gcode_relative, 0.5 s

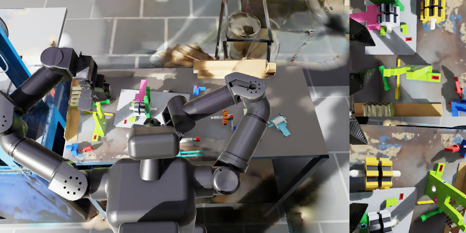R 304 58 92, 39 46 -80, 92 -11 38, 94. L 429 224 227, 26 -3 -97, 11 99 0, 39. Camera -323 -65 1276, 52 -1 -85, -2 -100 0

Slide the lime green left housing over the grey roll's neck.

T1 G91 G1 X0.0 Y0.0 Z0.0 A0.0 B0.0 C0.0 S94.7
T2 G91 G1 X-22.4 Y27.8 Z-40.4 A0.0 B-0.1 C0.0 S38.4
